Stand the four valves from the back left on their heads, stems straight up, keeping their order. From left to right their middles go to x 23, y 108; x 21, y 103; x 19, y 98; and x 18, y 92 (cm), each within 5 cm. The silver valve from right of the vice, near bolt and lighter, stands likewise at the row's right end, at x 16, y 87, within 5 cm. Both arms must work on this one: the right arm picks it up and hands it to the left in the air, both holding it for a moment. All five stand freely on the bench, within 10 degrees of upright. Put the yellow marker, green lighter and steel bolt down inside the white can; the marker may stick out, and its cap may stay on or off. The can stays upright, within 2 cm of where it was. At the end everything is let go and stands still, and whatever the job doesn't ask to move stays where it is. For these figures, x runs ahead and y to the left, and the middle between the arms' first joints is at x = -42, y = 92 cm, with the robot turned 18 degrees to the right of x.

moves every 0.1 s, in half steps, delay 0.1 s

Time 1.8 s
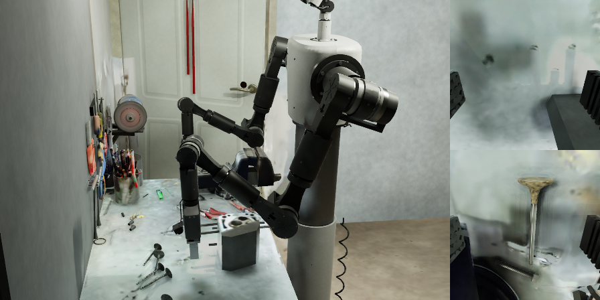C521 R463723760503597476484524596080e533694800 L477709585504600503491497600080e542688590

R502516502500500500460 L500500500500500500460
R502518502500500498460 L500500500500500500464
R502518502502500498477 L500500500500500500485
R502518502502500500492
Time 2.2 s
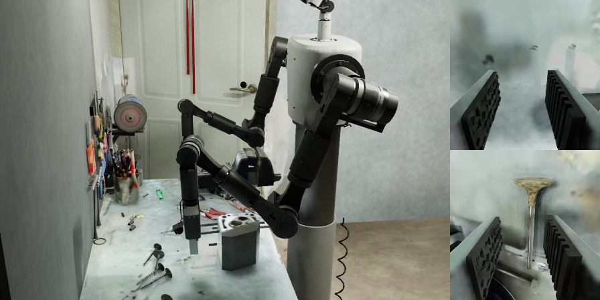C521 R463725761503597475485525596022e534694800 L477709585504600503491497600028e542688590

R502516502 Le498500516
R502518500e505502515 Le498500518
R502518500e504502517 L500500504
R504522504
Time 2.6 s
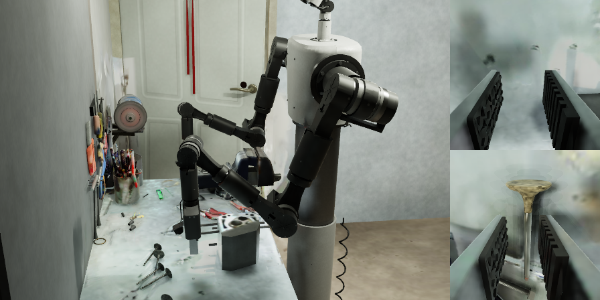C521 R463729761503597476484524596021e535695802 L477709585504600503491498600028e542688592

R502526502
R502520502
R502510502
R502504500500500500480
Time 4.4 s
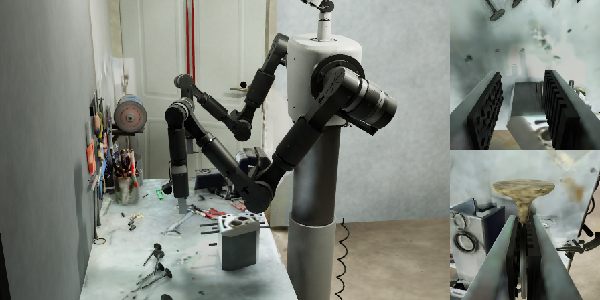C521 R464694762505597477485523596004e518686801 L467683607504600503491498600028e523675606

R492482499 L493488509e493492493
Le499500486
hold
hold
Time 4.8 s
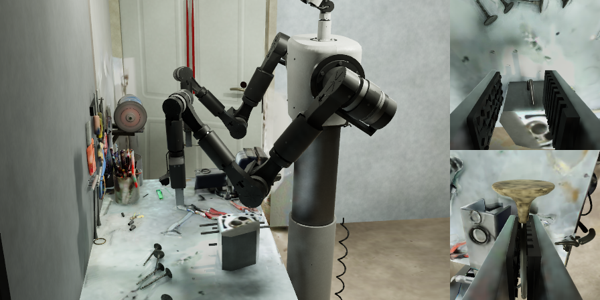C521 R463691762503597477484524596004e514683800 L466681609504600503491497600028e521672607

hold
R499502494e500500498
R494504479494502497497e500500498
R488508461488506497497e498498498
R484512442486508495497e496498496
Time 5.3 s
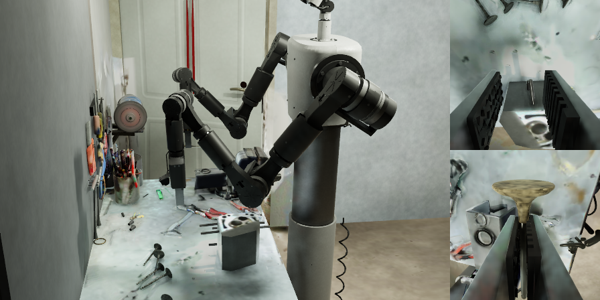C521 R462692757504596472488528595004e514683800 L466681608504600503491497600028e521672607

R483512424483510490497e495494493
R485512408477514486497e493494493
R489514392474518481497e493494493
R494514383474522475497e493492493
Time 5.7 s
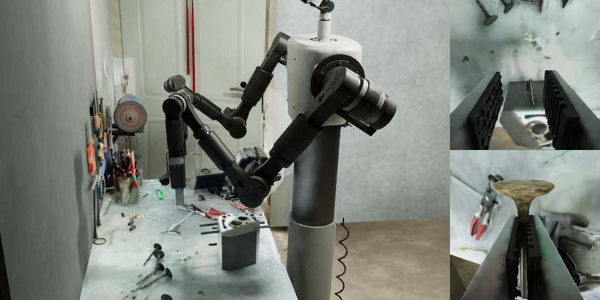C521 R458694737509589455502545589004e513682799 L466681608504600503491497600028e521672607

R498512381473526469497e493492493
R502508378472530463497e493492493
R504508380474534455497e491492493
R503508386477536451497e491490493
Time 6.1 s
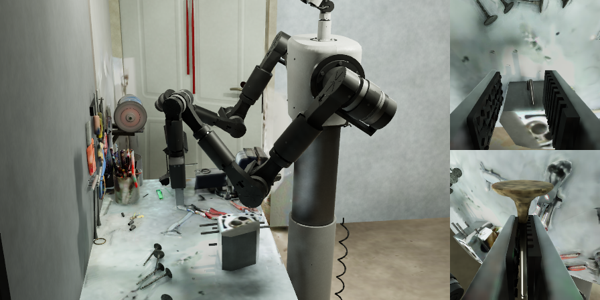C521 R458696711518573434537557573004e511680797 L466681608504600503491497600028e521672607

R501510394479538446497e491490493
R493512407481538444497e491490493
R488514418486538442497e491490493
R483520432491538445497e492492495
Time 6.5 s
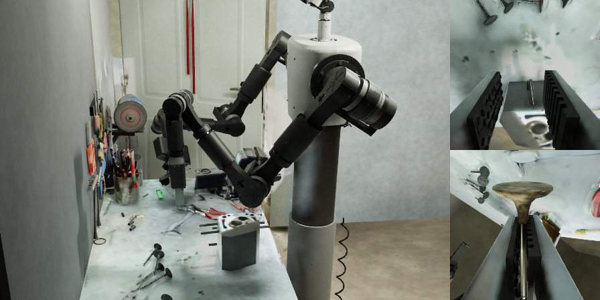C521 R456698690522553418578541548004e510678796 L466681608504600503491497600028e521672607

R478522441493538447497e492492497
R476524455495534451497e494494497
R477526470496528459497e496494498
R480524478497524466497e496496500
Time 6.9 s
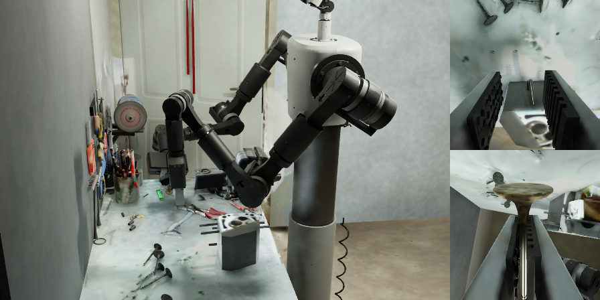C521 R450702680517541411597510522004e508677795 L466681608504600503491497600028e521672607

R483520484499518474497e498496500
R491512493501510486497e498498500
R498506498e500500500
hold
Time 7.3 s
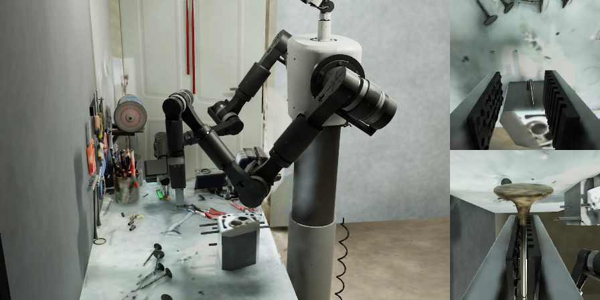C521 R448705678514539409599497513004e508676795 L466681608504600503491497600028e521672607

hold
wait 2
L491502513504506502500e500500502
L469510549511520509500e500500504
L446516597520538516500e501502506
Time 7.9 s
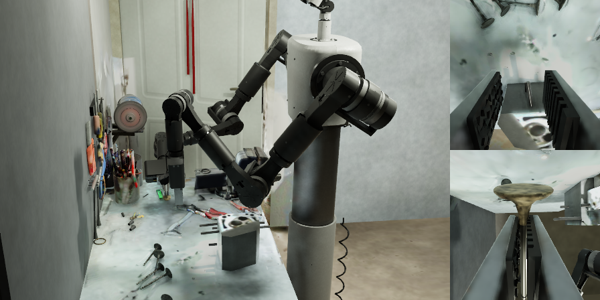C521 R448705678514539409599497513004e508676795 L463682613501600507497493600028e521672608

L440518637528550521500e501502508
L447514664536552524500e503502510
L462508677538550522500e503504512
L482500665536542518500e501502512
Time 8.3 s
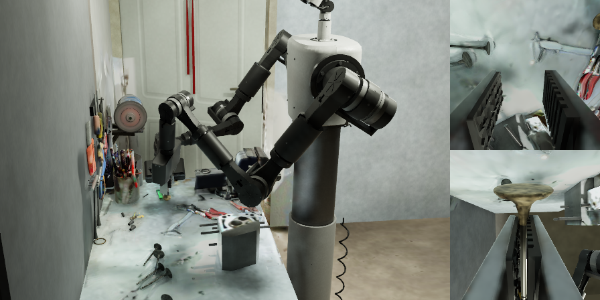C521 R448705678514539409599497513004e508676795 L450684646491594534537472588028e521672609

L495494634531532511500e501500510
L502496581518520506500e499500506
L503498530506508503500e500500502
hold
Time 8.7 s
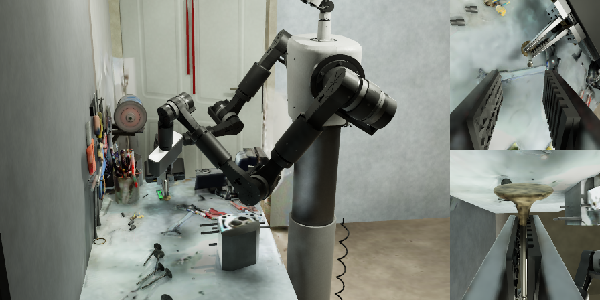C521 R448705678514539409599497513004e508676795 L450683665492587549553462576028e521672610

hold
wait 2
R503484486
R507470473
R505464470
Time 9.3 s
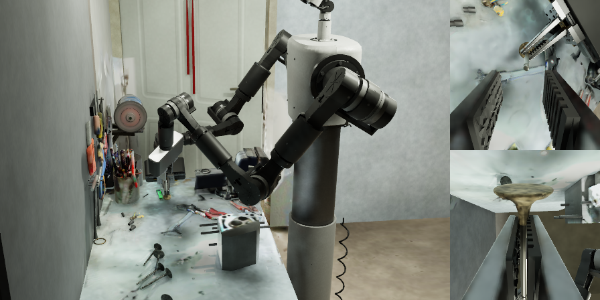C521 R449702675514539409599496513004e507676794 L450684665492587549553462576028e521672610

R505466474
R504466478
R502466480
R501480488
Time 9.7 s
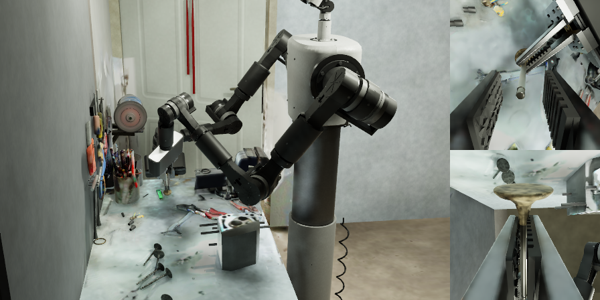C521 R449695671514539409599496513004e506674792 L450684665492587549553462576028e521672610

R500492496
hold
hold
L500500500500500500472
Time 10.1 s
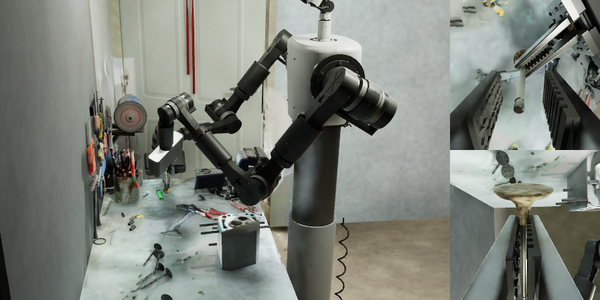C521 R450694670514539409599497513004e505674791 L450684665492587549553462576028e521672610

L500500500500500500472
L500500500500500500488
hold
hold
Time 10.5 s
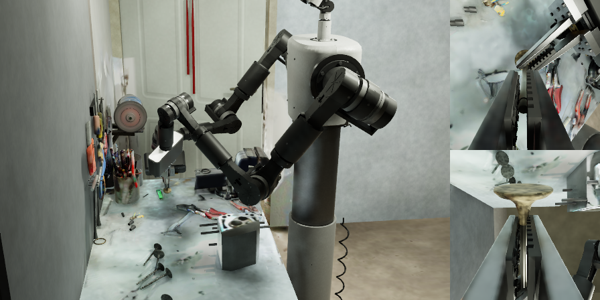C521 R450694670514539409599497514004e505674791 L450684665492587549552462576005e521672610

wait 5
R500500500500500500527
R500500500500500500527
R500500500500500502516
hold
hold
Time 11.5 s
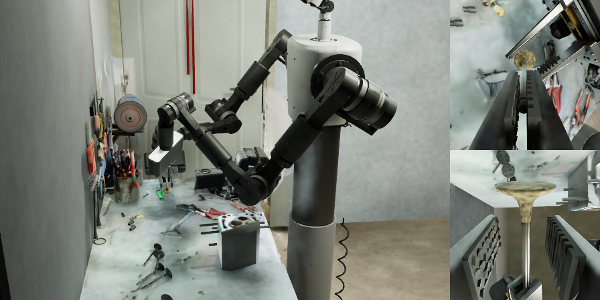C521 R449694670513539409599497513031e505674792 L450684665492587549553462576005e521672610

hold
R497480528500500500508
R492460556500500500508
R486454575
R483446585
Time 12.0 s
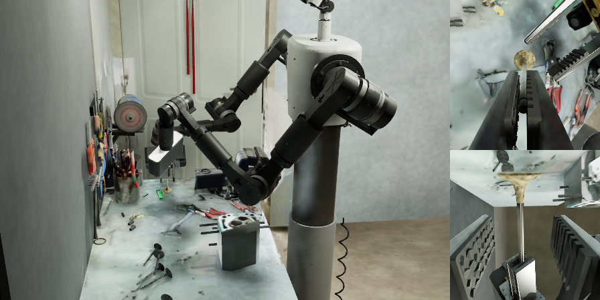C521 R449687679514539409599497514038e504673799 L450684665492587549553462576005e521672610

R481444587
R481444585
R481444585
R479444586
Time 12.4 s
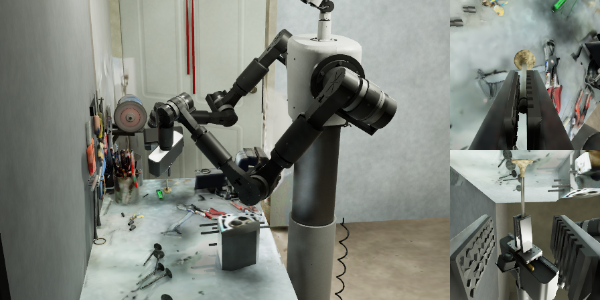C521 R446675696514539409599497514038e502670811 L450684665492587549553462576005e521672610

R480448576
R483452571
R488472541
R493494511
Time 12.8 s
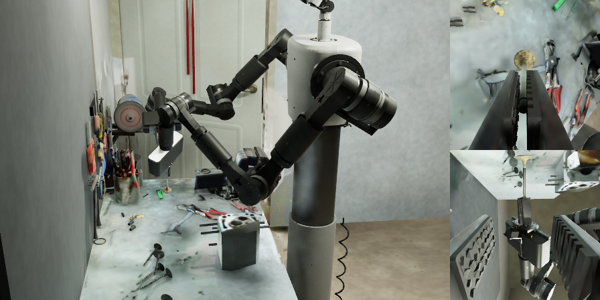C521 R442666710513539409599498513038e500667820 L450684665492587549553462576005e521672610

hold
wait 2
L494514497494500499496e496498498
L482550494480500496496e488488497
L474588481462500494496e478480496
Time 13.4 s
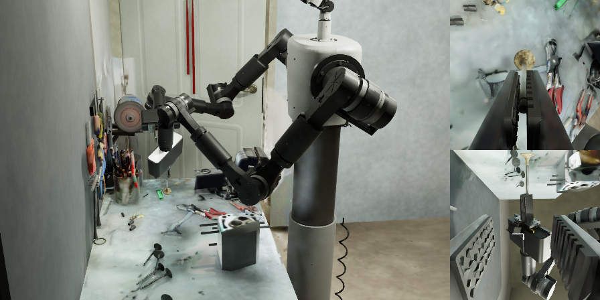C521 R442666710513539409599498513038e500666821 L449688665494590544552466578005e520671610

L468608463448500495496e472472495
L465608446444502496496e470470495
L472588441452502497496e474472495
L482550456468500499496e484482496
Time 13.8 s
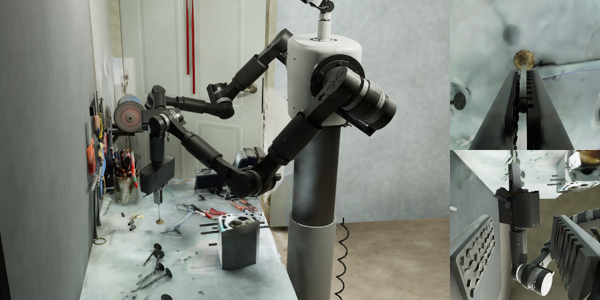C521 R442666710513539409599498513038e500666821 L442710656496600508552495585005e515667610

L494518481486500499496e494492499
L498502496
hold
hold
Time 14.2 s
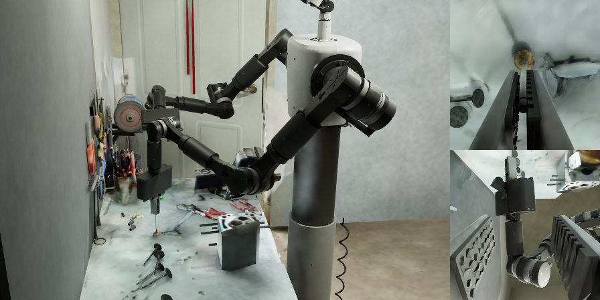C521 R442666710513539409599498513038e500666821 L441713653497600501552500585005e514665609

hold
L500512502
L500524500
L500516500
L500510500e492494475
L500504500500500500516e492492475
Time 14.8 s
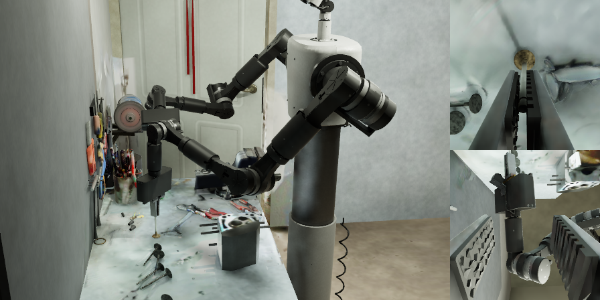C521 R442666710513539409599498513038e500666821 L441715654496600502553500585005e514665609

L499500492498500502516
L500500498500500502509
hold
hold
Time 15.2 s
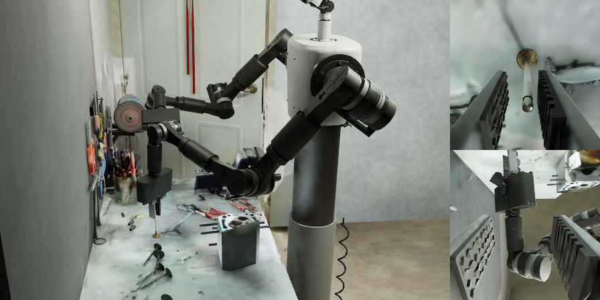C521 R442666710513539409599498513038e500666821 L441716653496600501553501585020e513664606

hold
L500468500
L500436500
L496422502502490496500
L496420502505480492500e468454497
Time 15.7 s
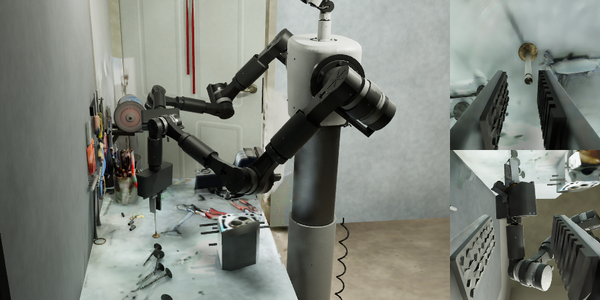C521 R442666710513539409599498513038e500666821 L441706652498600501550500587020e511662607

L496450504504442496500e482474502
L494484497500408500500
L502500502500404496500
L503500508502404496500
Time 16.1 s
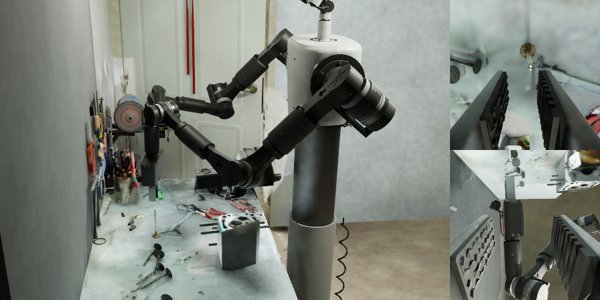C521 R442666710513539409599498513038e500666821 L440699652498600501492498600020e509659609

L503500508502448498500e503502506
L503502508502492498500e495496487
L499500494
hold
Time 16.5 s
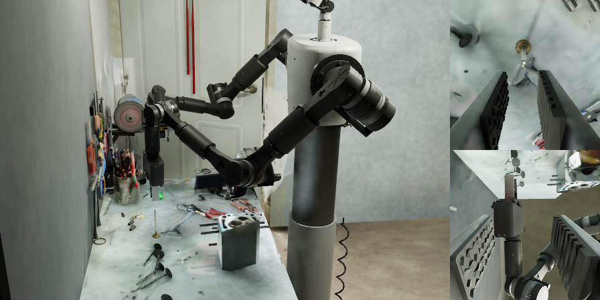C521 R442666710513539409599498513038e500666821 L441699653499600502469498595020e510660612

hold
hold
L496516481505490494500e499502486
L491558433512464479500e498502456
L488596374522434464500e498500417
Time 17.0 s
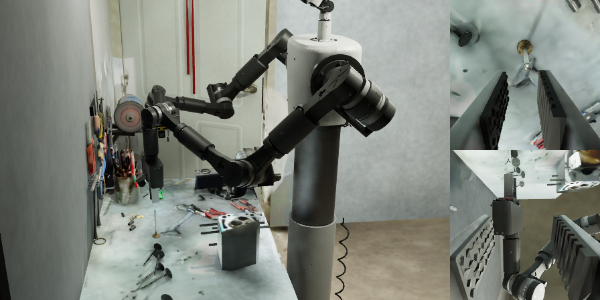C521 R442666710513539409599498513038e500666821 L440705649506600507459496591020e510660606

L491604344532412457500e501496394
L494590337537404455500e505492388
L494564361532414463500e505488406
L495532409520444478500e504490438
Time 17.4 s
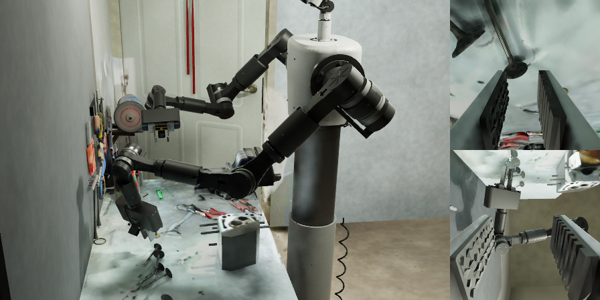C521 R442666710513539409599498513038e500666821 L439724618519589541411499545020e510659590

L498510460507478491500e503496474
L499502490
hold
hold
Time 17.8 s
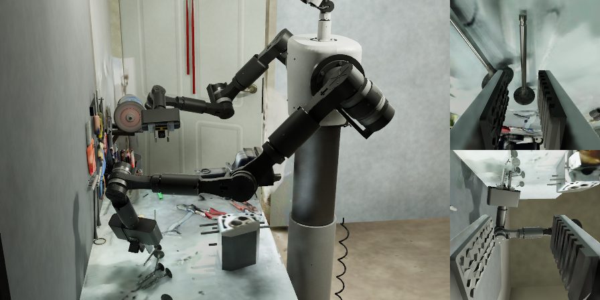C521 R442666710513539409599498513038e500666821 L438725613518587546407501535020e511658584

hold
L500510500
L500522500
L502528502
L504528502
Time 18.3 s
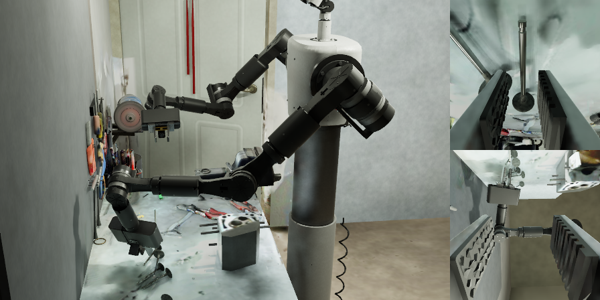C521 R442666710513539409599498513038e500666821 L438728614518587547406501535020e511658584

L504526500
L502526500
L500518500
L500510500
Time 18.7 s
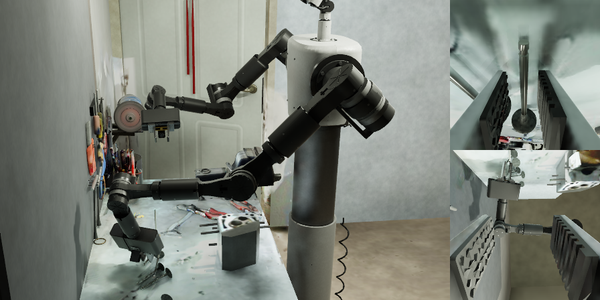C521 R442666710513539409599498513038e500666821 L439734614518587547406501535020e511657585

L500504500500500500480
L500500500500500500480
hold
hold
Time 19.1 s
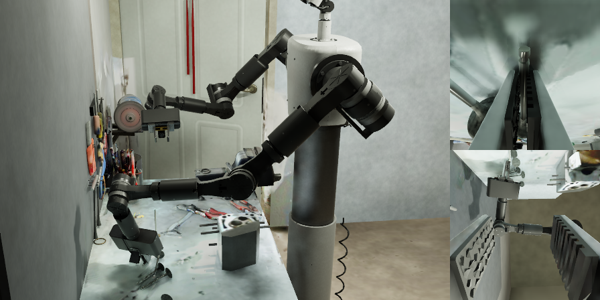C521 R442666710513539409599498513038e500666821 L438734614518587547406501535005e509655585

hold
L479480490
L456460481
L460434498501508512496
L480418520502516520496
L497432532506520525496
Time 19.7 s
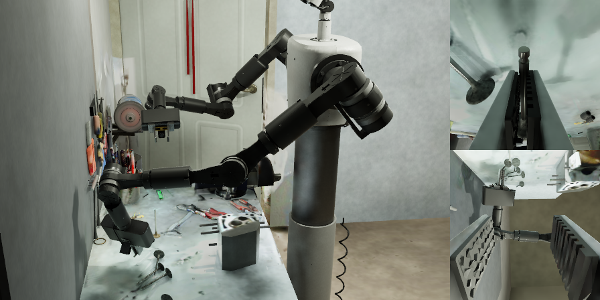C521 R442666710513539409599498513038e500666821 L432721615515588546409493542005e506651585

L509440535504522524496
L510438537504522524496
L512438537504520524496
L511440535504520524496
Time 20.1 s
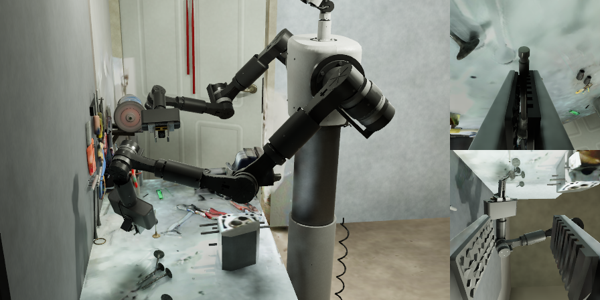C521 R442666710513539409599498513038e500666821 L434708622506588547419477554005e513660585

L508440537504520522496
L506466521505550533496
L501492506503582547496
L500502496501586548496
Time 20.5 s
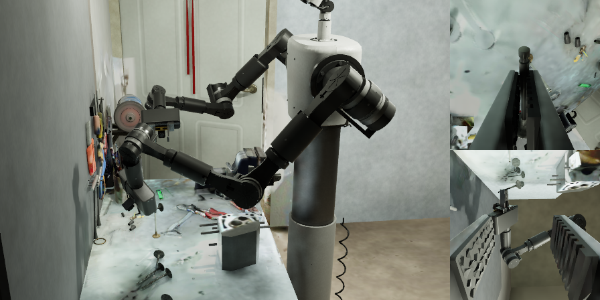C521 R442666710513539409599498513038e500666821 L435700627502587549455457578005e515663583

L501502492499584546496
L501502494499584546496
L498500496501586548496
L499500494501584548496
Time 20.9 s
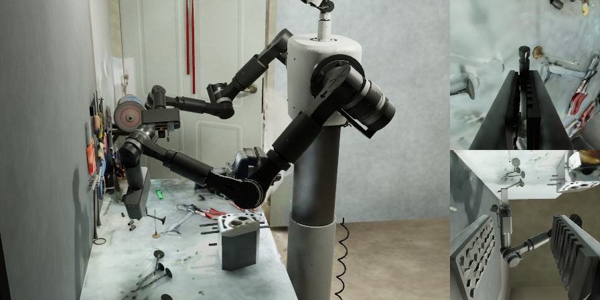C521 R442666710513539409599498513038e500666821 L435701627502587549531453583005e515660576

L501500494501584548496
L500500496501586546496
L500500496499586548496
L498500496499586548496
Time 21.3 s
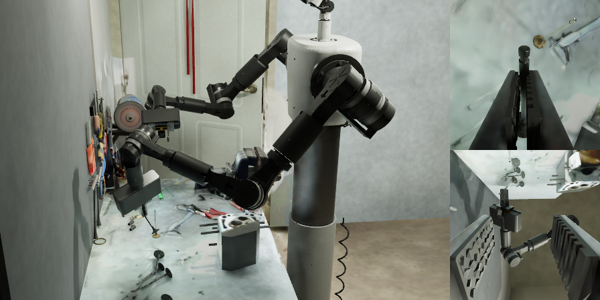C521 R442666710513539409599498513038e500666821 L435701626502588548588476540005e514657571

L500500496501586548496
L498500496501584546496
L500500496501586546496
L500500498499546526496
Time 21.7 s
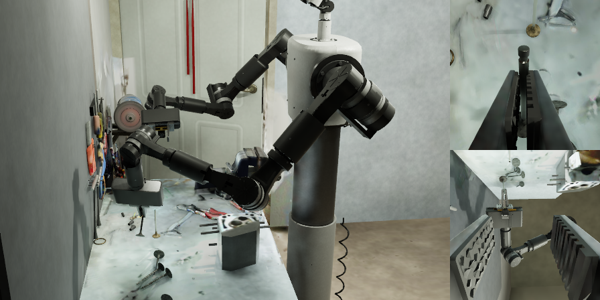C521 R442666710513539409599498513038e500666821 L435700627502587549596512473005e514655567

L498500498499508506496
hold
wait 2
L509512515513496495496e510516505
L529536547540486484496e537556516
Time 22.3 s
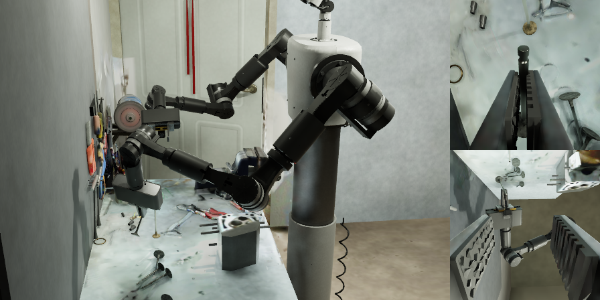C521 R442666710513539409599498513038e500666821 L435700628502586551595515471005e517658567

L547558571569474475496e570598527
L549562569583464470496e593616537
L540556542575460471496e597604538
L524542517548470481496e570568527
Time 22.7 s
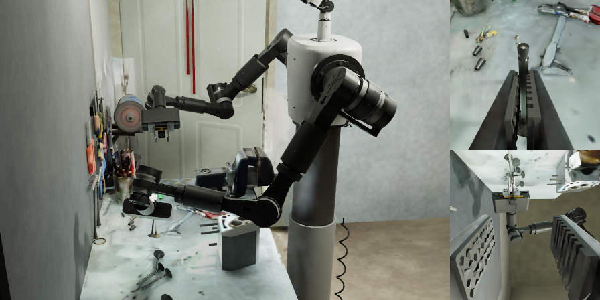C521 R442666710513539409599498513038e500666821 L443711640497547588600505501005e528673572

L512524503517488492496e531526511
L504506500
hold
hold
